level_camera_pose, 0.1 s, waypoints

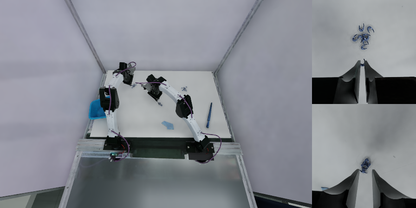R 6 896 547, -18 98 13, 54 -2 84, 27. L -238 877 703, 19 84 50, 93 1 -37, 11. Camera 952, 0 87 49, 100 0 0
R502724387482598513554498584027 L440719426519584550593501463011

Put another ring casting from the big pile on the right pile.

R502731387486599509555500584027 L439727433519586548593500463000
